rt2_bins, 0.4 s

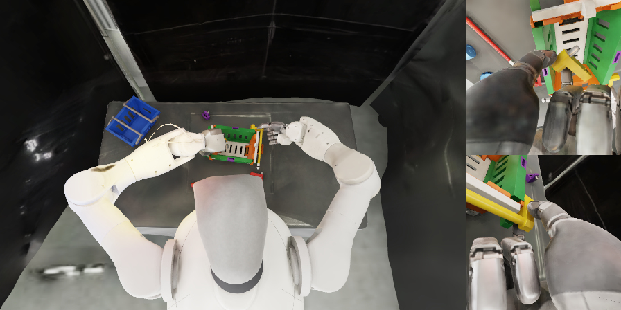R 544 -126 91, 15 97 -17, 4 17 98, 16, tips -45 -81 196, -43 -105 196, -25 -77 96, -5 -80 91, 13 -87 82. L 438 57 150, 25 0 -97, 42 -90 11, 15, tips -42 83 193, -42 107 193, -25 77 98, -4 79 93, 14 85 83. Camera 47 2 1210, 32 -1 -95, -3 -100 0

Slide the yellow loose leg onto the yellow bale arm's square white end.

0 128 128 128 128 128 128 255 128 128 128 128 128 128 128 128 128 128 128 128 128 128 128 76 68 116 121 121 51 255 128 128 128 128 128 128 128 128 128 128 128 128 128 128 128
